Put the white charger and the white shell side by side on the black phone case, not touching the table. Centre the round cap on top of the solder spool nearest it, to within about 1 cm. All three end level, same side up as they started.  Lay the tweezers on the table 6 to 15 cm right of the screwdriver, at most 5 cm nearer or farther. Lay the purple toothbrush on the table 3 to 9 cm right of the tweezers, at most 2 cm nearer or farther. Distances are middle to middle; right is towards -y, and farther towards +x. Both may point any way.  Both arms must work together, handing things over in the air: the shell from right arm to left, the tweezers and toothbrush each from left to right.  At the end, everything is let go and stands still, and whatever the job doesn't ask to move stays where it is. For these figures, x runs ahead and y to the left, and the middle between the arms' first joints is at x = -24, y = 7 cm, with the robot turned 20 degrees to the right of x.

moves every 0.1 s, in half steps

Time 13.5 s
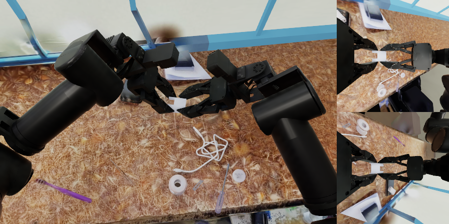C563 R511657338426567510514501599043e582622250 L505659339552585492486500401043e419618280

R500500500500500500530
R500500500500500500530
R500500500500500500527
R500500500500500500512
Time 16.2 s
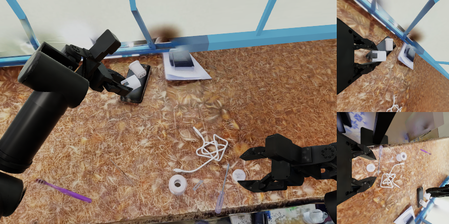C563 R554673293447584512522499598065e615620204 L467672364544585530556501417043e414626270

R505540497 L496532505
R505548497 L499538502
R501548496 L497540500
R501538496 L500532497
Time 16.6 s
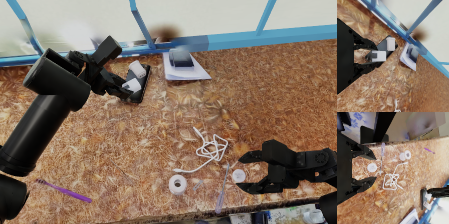C563 R555681292447584512522500598065e614622203 L467679365544585530556501417043e415628269

R500528497 L500524497
R500516497 L501512498
R500510497 L500508500
R500506500500500500460
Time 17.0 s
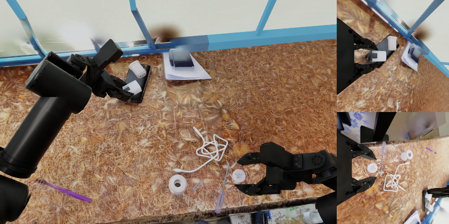C563 R555683292447584512522500598061e613623203 L467681365544585530556500417043e415629268

R500504500500500500460
R501504498500500500460
R501504498500500500462
R501504498498500499464
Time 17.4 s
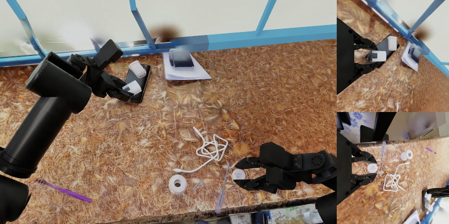C563 R555683292447584512522499598038e613623203 L467682365544585530556500417043e415629268

R501504498498502499463
R501504498498502499463
hold
R501504498
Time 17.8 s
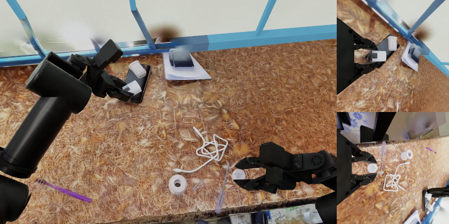C563 R555683292447584513522500597038e613623203 L467682365544585530556500417043e415629268

R501504498
R501504498
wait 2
R501488498 L500500500500500500514
R501474498 L500498500500500500513
R488448498 L500498500500500500512
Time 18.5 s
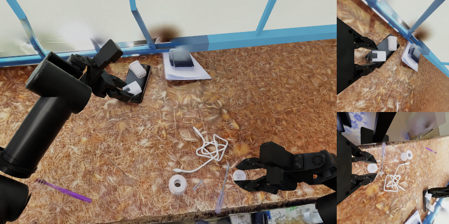C563 R555681291448584512523501597038e613622203 L467682365544585530556500417052e415629268

R476426501 L500500500500500500505
R441428496 L494488495
R415442493 L488476490
R380462483 L478454477500506500500
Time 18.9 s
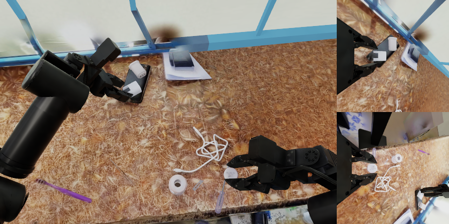C563 R543670290448585512524501597038e611624208 L465678363544585529555500416054e413628268

R367476480 L469442462499510502500
R360484477502494504490 L470448442502524504500
R363486479503494503490 L478462423502538504500
R389494482 L487488405501552508495
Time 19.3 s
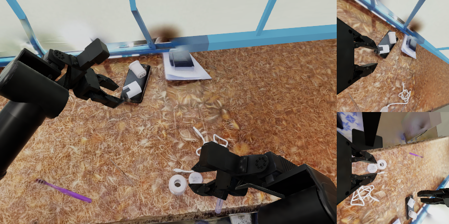C563 R517669286447584512523500597038e601630219 L462668350549585520536501407054e401623263

R412500485 L493504397500560510495
R452506492 L498514391500562510500
R475506496 L497516389498562509500
R494504501 L498516388498562509500
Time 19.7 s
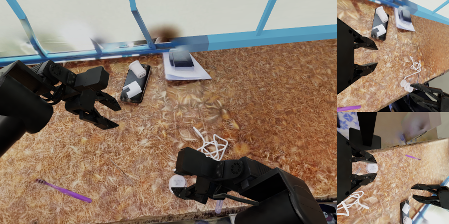C563 R508670284447584512522500598038e595633224 L463669329548588498491503400051e391618256

Re491508495 L498514391500562510500
Re491508495 L501514390498562509500
L503512392499562507500
L501510403499556507500
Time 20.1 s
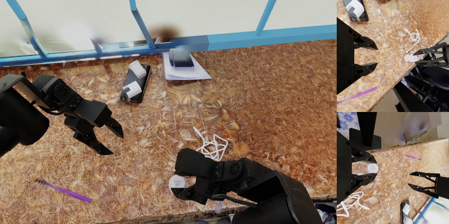C563 R508670284447584512522500597038e594634223 L463671308539590479449502414051e386613253

R500498503 L501510413499550507500
R500498503 L501508442499534504500
L500504462500522503500e491480505
L498502480500510503500e491480505
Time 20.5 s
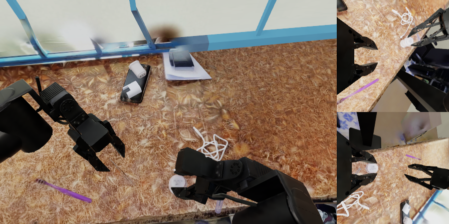C563 R508670284447584512522500598038e594634223 L464672297531591471432500427051e385612253

L498500493
L498500499
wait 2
R498502499 L501506498
R498506499 L500512500
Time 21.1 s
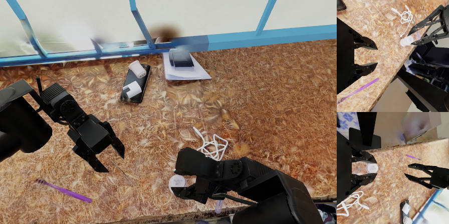C563 R508670284447584512522500598038e594634223 L464673297530591471431500428051e384611254

R500512500 L497526500
R500516500 L497540500
R500512500 L498546496e503504503
R500508500 L499546494e503504503
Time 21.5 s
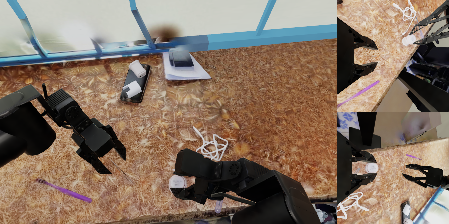C563 R508672284447584512522500598038e594635222 L464680297531591471431500428050e385612253

R502504501 L496534499
L497524500
L500514500
L500510500
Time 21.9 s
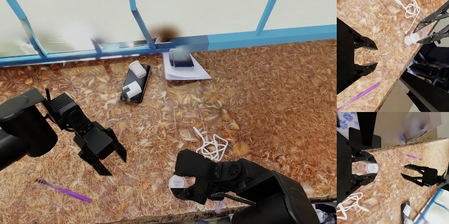C563 R508673284447584512522500598038e594635221 L463684297530591471431500428050e386613254

Re493506497 L500506500
Re493506497
hold
hold
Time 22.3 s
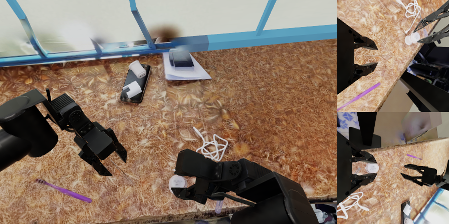C563 R508673284447584512522499598038e593636221 L463684297530591471431500428050e386613254

hold
hold
R500500500500500500524 L500500500500500500460
R500500500500500500524 L500500500500500500460
R500500500500500500521 L500500500500500500460
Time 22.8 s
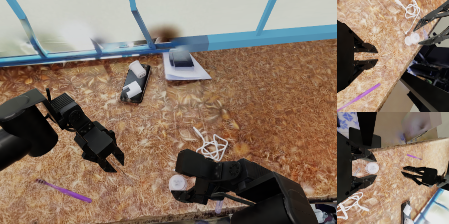C563 R508673284447584512522500598055e593636221 L464684298531591472431501428017e386613254

R500498500500500500509 L498502496499500502476
L497504495499500502490
L498504496
L498504496
L498504496
L498504496
L498504496
L498504496
L498504496
L498504496
L498504496
L498504496
L498504496
L498504496
R504490498 L498490496
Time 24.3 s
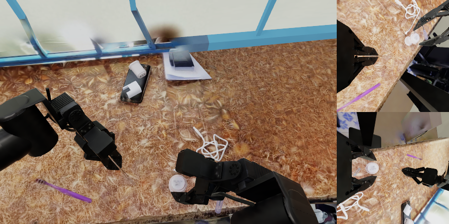C563 R508672284447584512522500598060e594635221 L463684298530591471431500428004e386613254

R511482496 L498478496
R525462507500502503500 L509448502500498500496
R535448518502504507500 L520424511501494498496
R539440547506508515500 L550416525503484497496
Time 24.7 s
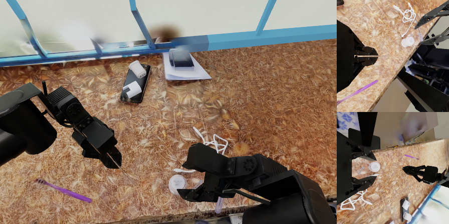C563 R513664286444582513523500597060e596634221 L466675298531591471435498424004e386612256

R538442564506508521500 L572420532504474498496
R536456576505512522476 L602430539505468497496
R530466578505512522476 L618442544504464495496e571528565
R520480555505508517482 L618450539501466496496e576520572
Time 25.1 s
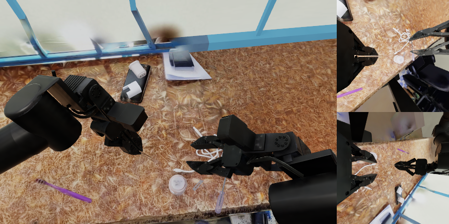C563 R518655300434572520529499596041e595635219 L483664305537591480457498410004e396617264

R514488534502506510494 L602452539504470498496
R504496514501504506500 L574462526505482497496
R502500507 L551472513503492497496
R500502500 L522486508e512488520
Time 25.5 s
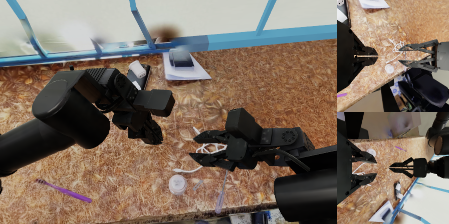C563 R520654303432570523531499595038e594636219 L496659310540591486468499405004e406618272

L510492503e501486511
L499494504
L500496503
hold
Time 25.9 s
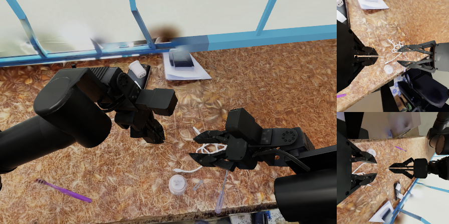C563 R519654303432569523531500595038e593636219 L497658310540591486469500405004e406617274

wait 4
R493502502
R487504503
R471510507
R460512514
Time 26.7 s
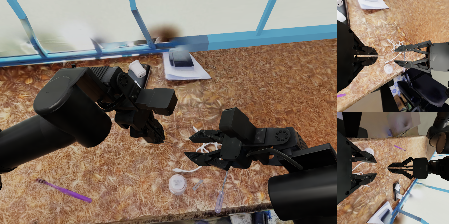C563 R516656304431569523531500595038e591637220 L497658310540591486469499405004e406617274

R449514515
R448516517
R459514513
R468510510
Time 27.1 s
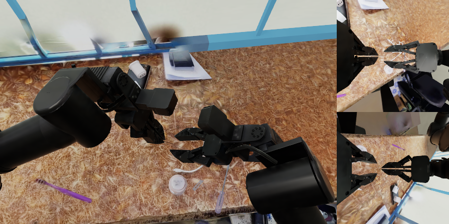C563 R506658307431569522531500595038e586639224 L497658310540591486469499405004e406617274

R484504507
R492502504
R499500504500500500463
R499500502500500500463
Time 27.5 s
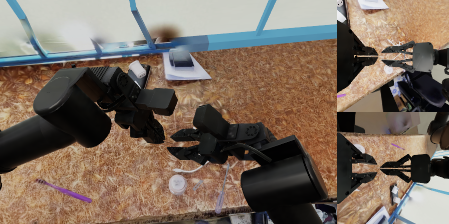C563 R505659307431569522531500595018e584639225 L497658310540591486469499405004e406617274

R499498502501500498473
R500498500501500498493
hold
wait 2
L500498500500500500540
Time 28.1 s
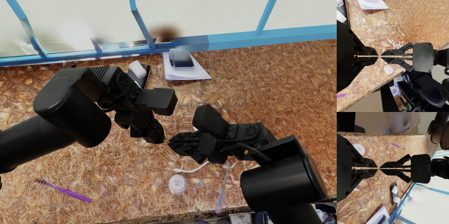C563 R505659307432569522531500595006e584639225 L497658310540591487469500405007e406617274

L500498500500500500540
L500500500500500500539
L500500500500500500521
R514502499 L490490502500500500509
